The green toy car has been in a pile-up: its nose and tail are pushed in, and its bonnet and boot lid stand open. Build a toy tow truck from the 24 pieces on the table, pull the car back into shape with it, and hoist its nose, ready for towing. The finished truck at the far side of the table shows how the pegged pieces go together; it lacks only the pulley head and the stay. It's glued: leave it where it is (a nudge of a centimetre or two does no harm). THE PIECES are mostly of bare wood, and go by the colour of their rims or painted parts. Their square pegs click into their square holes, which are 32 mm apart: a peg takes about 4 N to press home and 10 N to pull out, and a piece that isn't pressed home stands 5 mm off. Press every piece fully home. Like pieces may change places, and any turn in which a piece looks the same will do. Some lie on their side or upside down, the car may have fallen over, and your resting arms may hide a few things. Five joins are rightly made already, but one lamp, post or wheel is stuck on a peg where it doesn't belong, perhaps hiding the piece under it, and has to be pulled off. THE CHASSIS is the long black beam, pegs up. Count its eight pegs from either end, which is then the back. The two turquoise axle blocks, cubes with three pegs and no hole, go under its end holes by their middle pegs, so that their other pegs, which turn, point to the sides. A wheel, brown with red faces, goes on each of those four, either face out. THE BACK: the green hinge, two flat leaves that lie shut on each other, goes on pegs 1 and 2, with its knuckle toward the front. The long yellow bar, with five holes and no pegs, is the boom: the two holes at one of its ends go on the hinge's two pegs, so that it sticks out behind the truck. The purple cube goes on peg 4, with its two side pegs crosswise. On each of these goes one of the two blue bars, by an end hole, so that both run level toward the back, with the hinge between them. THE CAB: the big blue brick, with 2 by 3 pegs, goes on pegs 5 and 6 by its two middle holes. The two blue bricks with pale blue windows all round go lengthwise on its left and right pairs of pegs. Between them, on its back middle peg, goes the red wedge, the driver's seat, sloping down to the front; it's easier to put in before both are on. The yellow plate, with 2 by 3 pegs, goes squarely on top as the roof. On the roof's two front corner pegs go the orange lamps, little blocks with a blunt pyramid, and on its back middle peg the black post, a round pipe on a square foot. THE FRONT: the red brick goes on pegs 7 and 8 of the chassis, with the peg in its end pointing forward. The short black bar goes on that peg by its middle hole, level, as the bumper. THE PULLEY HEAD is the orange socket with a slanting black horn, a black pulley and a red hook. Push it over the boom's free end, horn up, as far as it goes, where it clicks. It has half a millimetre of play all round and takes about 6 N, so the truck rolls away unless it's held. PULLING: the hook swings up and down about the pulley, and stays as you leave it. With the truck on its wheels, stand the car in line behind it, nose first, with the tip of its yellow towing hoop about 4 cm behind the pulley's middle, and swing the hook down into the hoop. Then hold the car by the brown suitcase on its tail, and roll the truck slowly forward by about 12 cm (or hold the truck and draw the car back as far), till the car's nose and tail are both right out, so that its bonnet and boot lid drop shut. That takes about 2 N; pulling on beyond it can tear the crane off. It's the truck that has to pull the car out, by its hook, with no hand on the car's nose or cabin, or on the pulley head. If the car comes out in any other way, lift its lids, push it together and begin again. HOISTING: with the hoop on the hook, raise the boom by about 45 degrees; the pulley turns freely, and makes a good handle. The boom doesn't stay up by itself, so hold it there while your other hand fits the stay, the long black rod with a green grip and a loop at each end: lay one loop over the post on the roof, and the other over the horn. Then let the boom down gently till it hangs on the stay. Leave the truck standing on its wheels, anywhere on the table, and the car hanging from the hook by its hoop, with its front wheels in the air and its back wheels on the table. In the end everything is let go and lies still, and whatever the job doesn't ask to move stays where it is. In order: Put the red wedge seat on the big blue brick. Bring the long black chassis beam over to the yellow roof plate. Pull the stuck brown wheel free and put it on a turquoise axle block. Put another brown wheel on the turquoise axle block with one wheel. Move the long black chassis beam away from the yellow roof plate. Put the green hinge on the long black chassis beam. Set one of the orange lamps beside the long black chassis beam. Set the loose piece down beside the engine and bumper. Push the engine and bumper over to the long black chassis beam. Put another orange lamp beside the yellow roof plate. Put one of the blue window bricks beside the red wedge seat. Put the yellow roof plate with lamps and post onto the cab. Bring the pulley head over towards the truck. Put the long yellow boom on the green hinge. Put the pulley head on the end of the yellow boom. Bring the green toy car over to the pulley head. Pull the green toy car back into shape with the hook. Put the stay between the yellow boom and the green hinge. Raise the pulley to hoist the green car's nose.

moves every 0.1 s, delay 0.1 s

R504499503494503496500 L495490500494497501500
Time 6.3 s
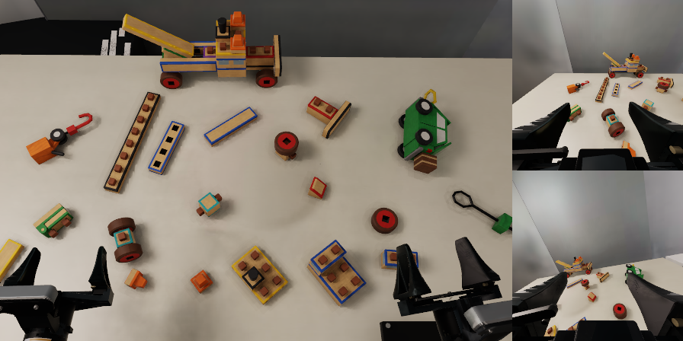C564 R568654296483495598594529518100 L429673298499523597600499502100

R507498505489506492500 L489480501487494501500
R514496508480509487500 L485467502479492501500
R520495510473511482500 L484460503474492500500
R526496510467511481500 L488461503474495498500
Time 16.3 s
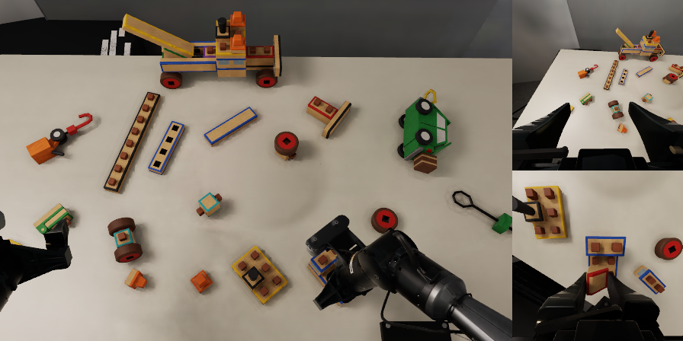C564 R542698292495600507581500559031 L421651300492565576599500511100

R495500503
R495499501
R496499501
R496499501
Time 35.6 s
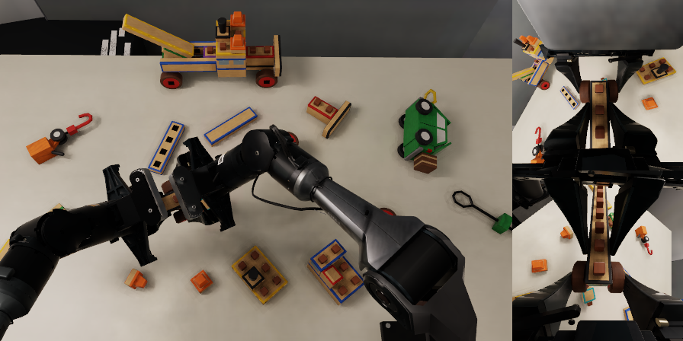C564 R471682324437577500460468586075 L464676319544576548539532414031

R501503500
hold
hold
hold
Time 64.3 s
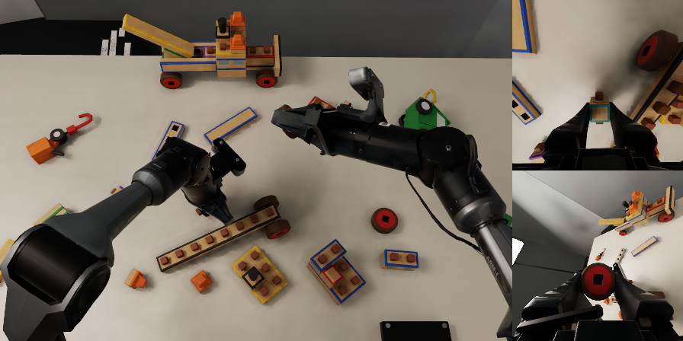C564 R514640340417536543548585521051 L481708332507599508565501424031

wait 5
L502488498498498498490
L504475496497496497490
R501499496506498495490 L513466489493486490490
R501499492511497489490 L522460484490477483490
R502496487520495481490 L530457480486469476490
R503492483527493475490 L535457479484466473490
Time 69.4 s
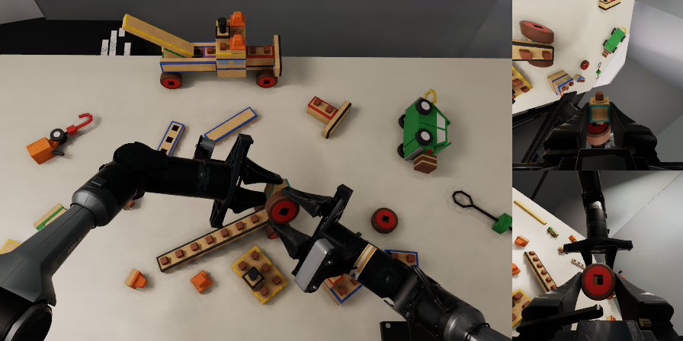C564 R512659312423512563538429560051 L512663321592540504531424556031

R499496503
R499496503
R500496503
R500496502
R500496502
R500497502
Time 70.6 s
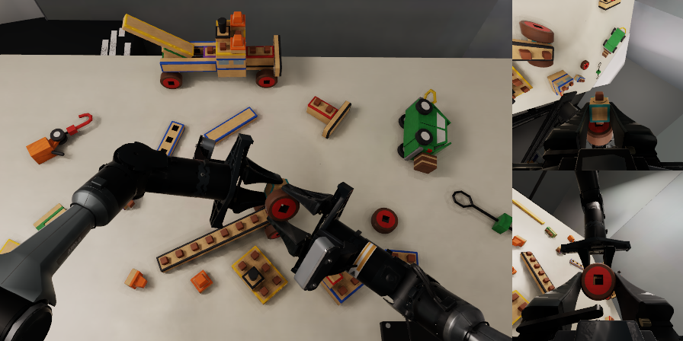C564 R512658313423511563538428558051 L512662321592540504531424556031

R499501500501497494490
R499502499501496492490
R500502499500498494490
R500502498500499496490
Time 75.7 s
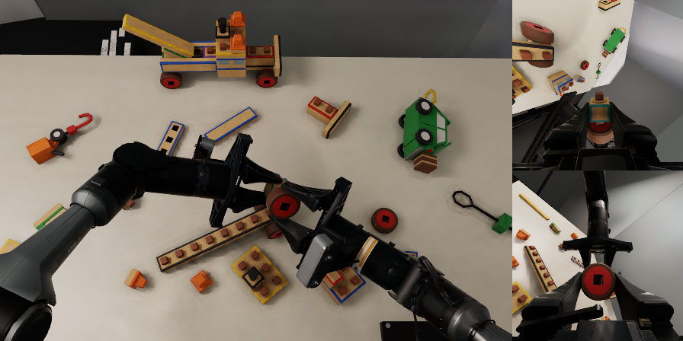C564 R512658314422515561531425558051 L512662321592540504531424557031

R498504502
R499504502
R499504501
R499503501
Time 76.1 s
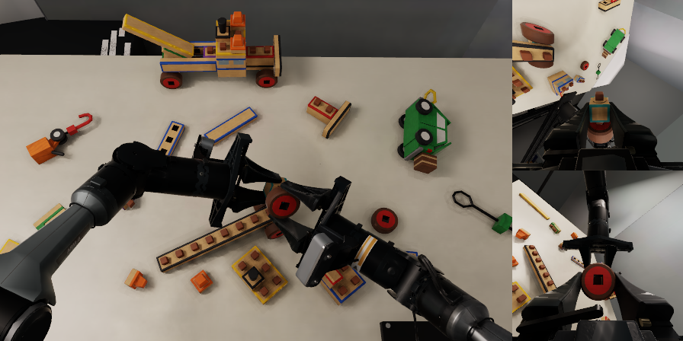C564 R512658314422515561530424558051 L512662322592540504531423557031

R500503501
R500503501
R500503501
R500502501
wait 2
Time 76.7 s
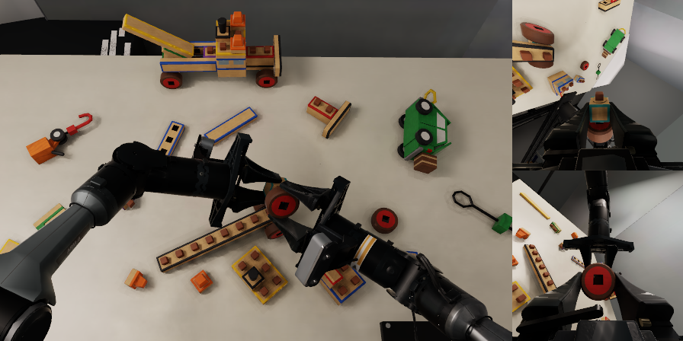C564 R512658314422516560530424558051 L512662322592540504531423556031

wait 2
R500501501500500499490
R500504501 L501499499
R500506501499501498490 L501498497500501500490
R502506500 L501498497
R504505500 L501497498
R504504501 L501497497
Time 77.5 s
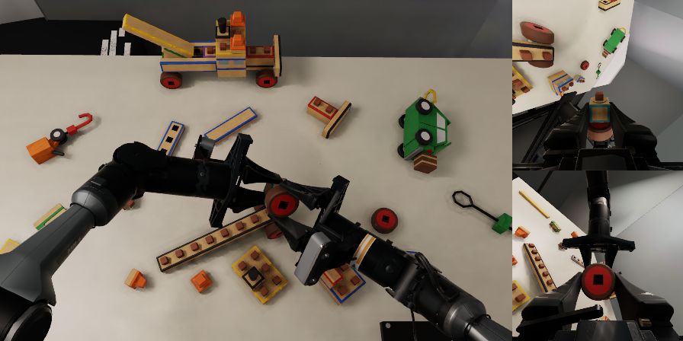C564 R512659315422516561530424558051 L512663321592540504531423556031

R504503502 L501497497
R502503501 L501497497
R500503501 L501497497
R503510505497502498490 L503494493500503498490
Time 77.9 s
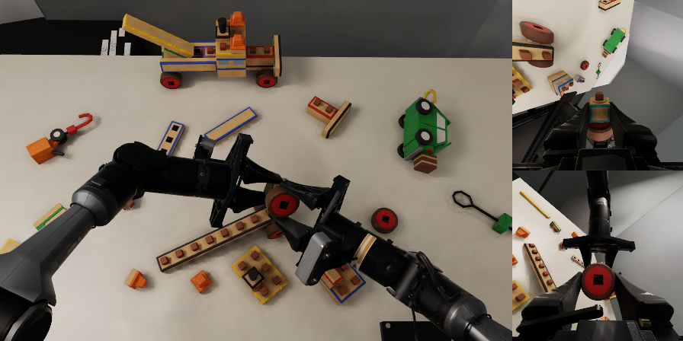C564 R512659315422516560529424558051 L512662321592540504531423556031

R505516508496503497490 L505491488501504498490
R508522511495504496490 L508487484501506497490
R510528514494505495490 L511483479501508495490
R510525511494505495490 L510484480501508495490
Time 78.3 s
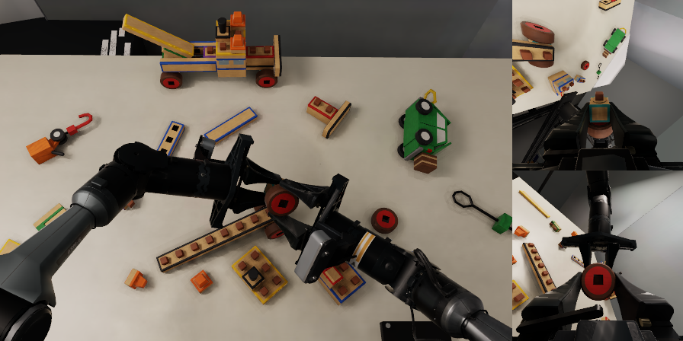C564 R512659316422516560529424558051 L512663321591541504531424556031

R510521509494505496490 L509484479501508495490
R510520507494505495490 L510483478501509495490
R510520507494505495490 L510484477500509495490
R505511504496503497490 L506490486500506497490
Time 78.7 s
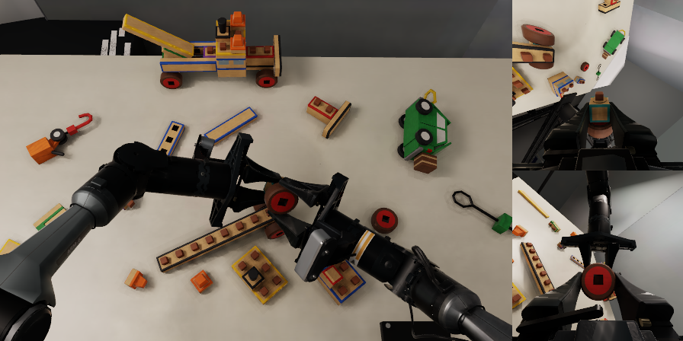C564 R512660316421514560530423557051 L512663322591541505531423556031

R501501500498501499490 L501496494500503498490
R500499499499501499490 L500498497500502499490
R499499499499500499490 L499500500500501499490
hold
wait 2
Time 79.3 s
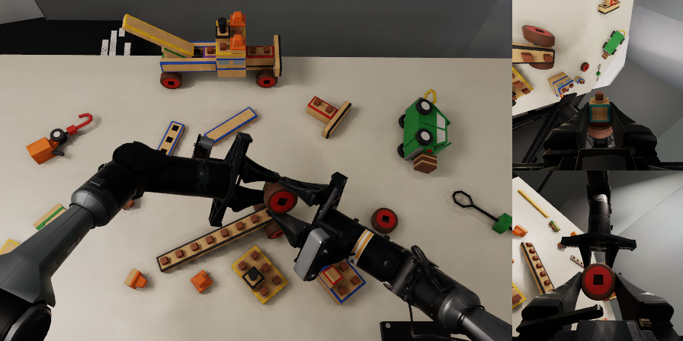C564 R511660316422515560530424557051 L512663322591541505531423556031

hold
hold
hold
hold
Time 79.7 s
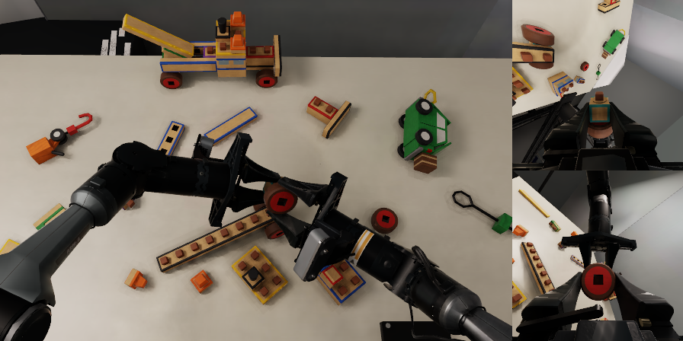C564 R511659316422516560529424558051 L512662322591540505531423556031

hold
hold
hold
R500501500500500500516 L491492494500499500490
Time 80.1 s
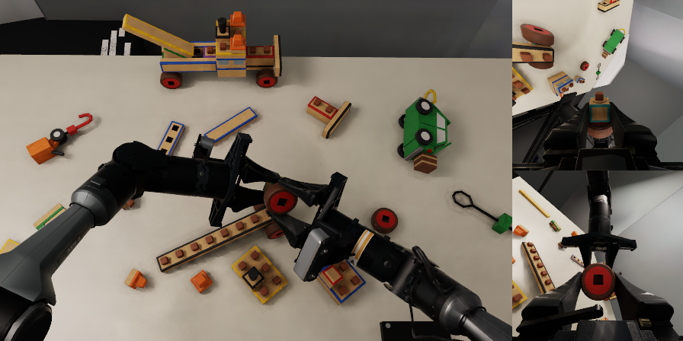C564 R511659316422516560529424558051 L512663322591540505531423556031

R500501501501500500516 L482485489
R500500501501500500510 L470474478501498500490
R499498500 L459471474501496502490
R512496496500501501500 L454461479503492502490
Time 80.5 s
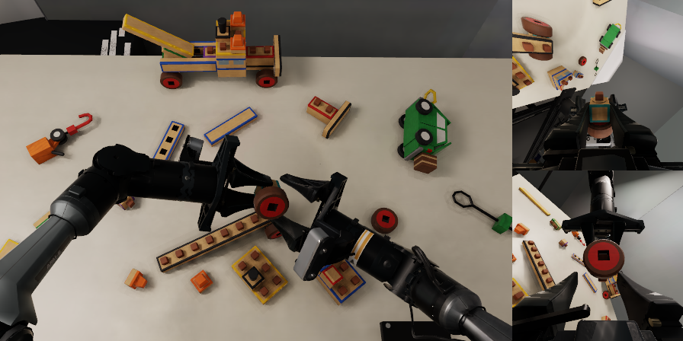C564 R512660317422518561528424558065 L506655316593538505530421553031

R525495492499503501500 L453453488505489502490
R538504512491514500500 L466451507508486500490
R545515533483523498500 L479452523509486499490
R554524549476532499500 L501476531506491500490
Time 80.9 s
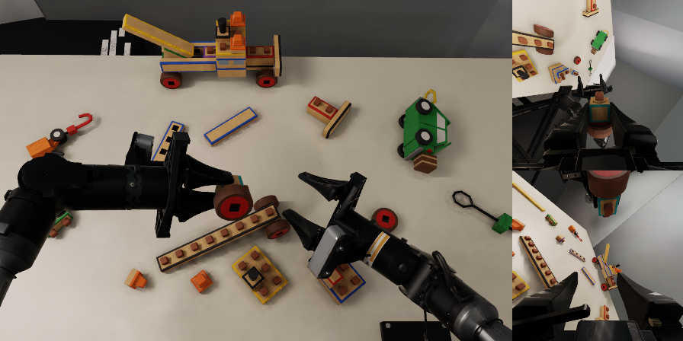C564 R520661319429521567534427559065 L493638312592536515524416548031

R559525554474537501500 L517499533502495501490
R560528548472538504500 L523516531498497501490
R561530541471539506500 L522521528498498501490
R559532530471539507500 L513513521499497501490
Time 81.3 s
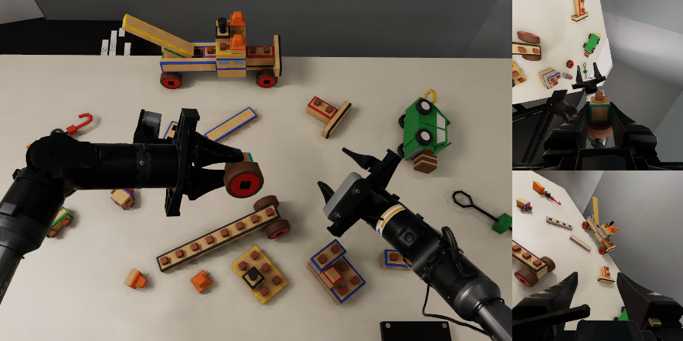C564 R539670335460544580559445560065 L498635318592535516524415546031

R557533522471539508500 L506505515500496501490
R551533511471538509500 L501501512500495500490
R547533503470537510500 L500502512500495500490
R538532492469535511500 L499503512500495501490
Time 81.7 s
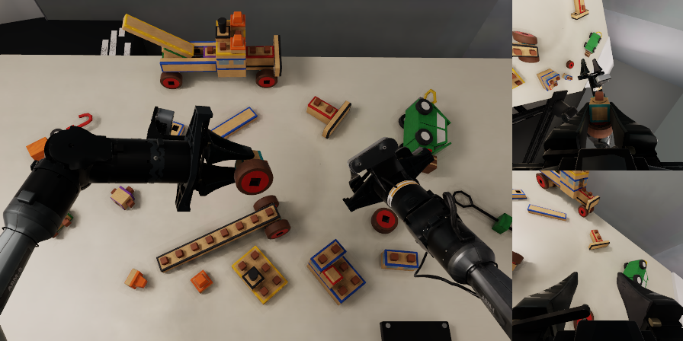C564 R558682343491569572586469541065 L501637320593535514525415546031

R532532486469535511500 L499503512500495501490
R524529478469534511500 L499502509500495500490
R519526474469535512500 L500502506499497500490
R510521470469533513500 L500501503
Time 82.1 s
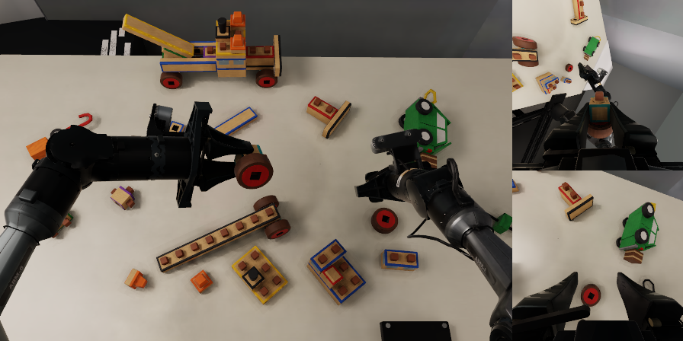C564 R569692338506590543599488511065 L500637323592535518524414546031

R503517468469531513500
R497514470472526511500
R494512473476522510500
R494518483485514507500
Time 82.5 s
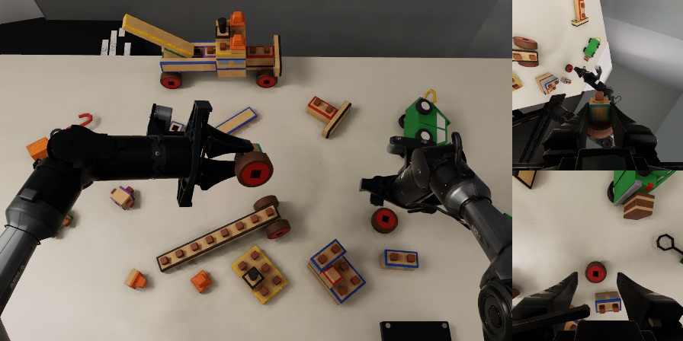C564 R571698328503600508598499478065 L501638323592535519523415547031

R496524492492507504500
R498518499498503502500
R499510500
R500504500
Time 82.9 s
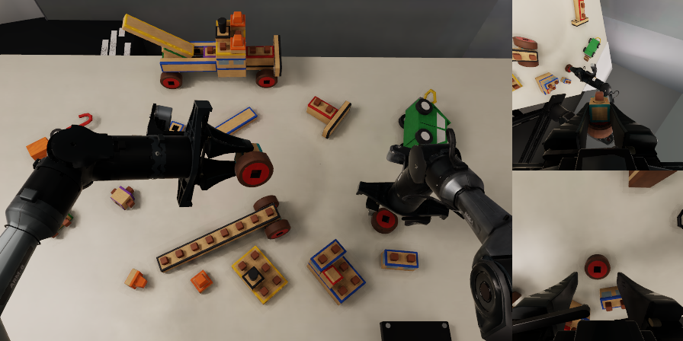C564 R570704325499600497595500469065 L501638323592535519523415547031

hold
hold
hold
hold
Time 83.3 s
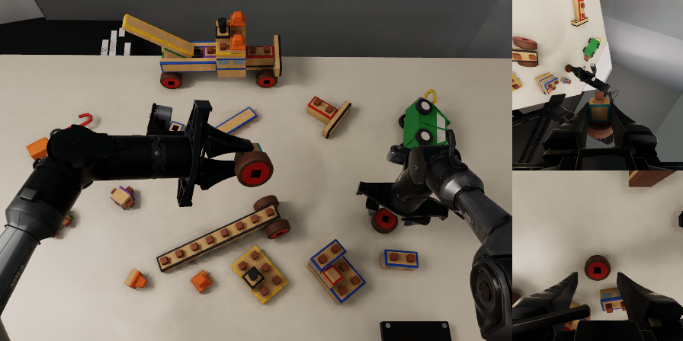C564 R570705325499600498595500469065 L501638323592535519523415547031

hold
hold
hold
R500509501
R500518501
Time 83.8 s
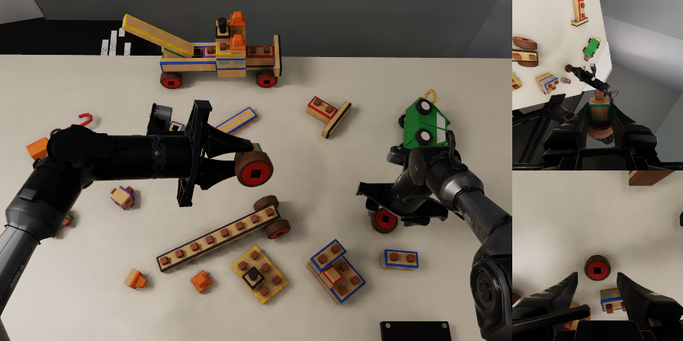C564 R570705325499600498595501469065 L501638323592535519523415547031

R500522501
R500522500
R500516501
R500511501
